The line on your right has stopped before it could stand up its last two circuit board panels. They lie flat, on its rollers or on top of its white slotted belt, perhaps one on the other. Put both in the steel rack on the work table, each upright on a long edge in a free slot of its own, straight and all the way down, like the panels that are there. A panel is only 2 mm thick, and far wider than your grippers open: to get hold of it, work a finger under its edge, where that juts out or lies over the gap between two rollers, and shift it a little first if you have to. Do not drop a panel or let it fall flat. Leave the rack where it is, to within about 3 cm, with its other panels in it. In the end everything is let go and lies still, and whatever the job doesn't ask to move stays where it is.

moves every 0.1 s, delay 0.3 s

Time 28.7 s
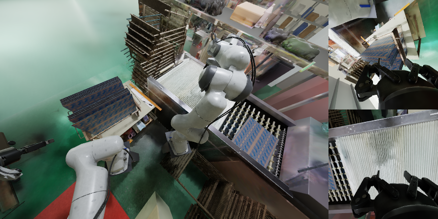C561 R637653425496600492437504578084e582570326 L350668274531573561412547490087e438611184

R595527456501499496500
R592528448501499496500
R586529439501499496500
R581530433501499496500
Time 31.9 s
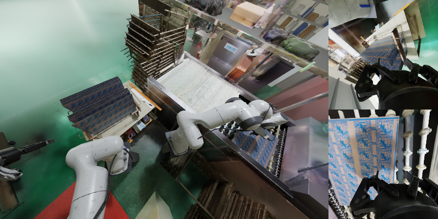C561 R751718314503600494437506578088e636612312 L350668274531573561412547490087e438611184

R504503499
R502500499
R500498499
R499498499
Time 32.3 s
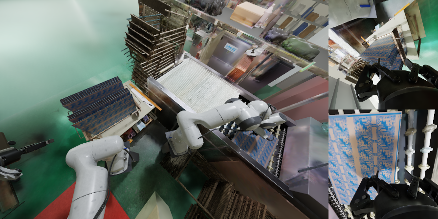C561 R753720315505600494437508577088e637613312 L350668274531573561412547490087e438611184

R499498499
R498499499
R498499499
R498499500
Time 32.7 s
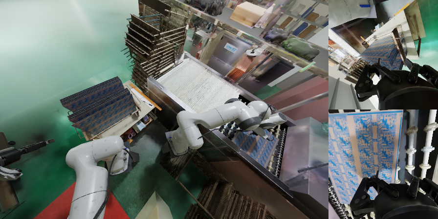C561 R753720314506600494437508577088e637614312 L350668274531573561412547490087e438611184

R498499500
R498499500
R498499500
R499506500501500499500
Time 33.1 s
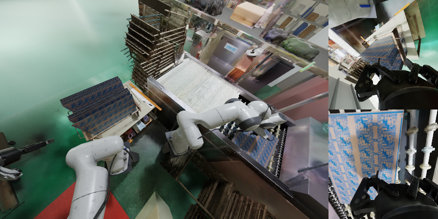C561 R753720314506600494437509577088e637614312 L350668274531573561412547490087e438611184

R500513501503500497500
R501521501504500496500
R500527501505500495500
R499528501504500496500
R499526501504500497500
R499524501503499499500
R500521501
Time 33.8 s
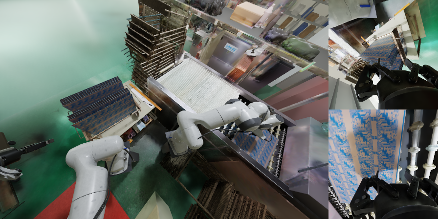C561 R754725314511599496437510577088e638614311 L350668274531573561412547490087e438611184

R501518500
R502515500
R502513501
R503513502
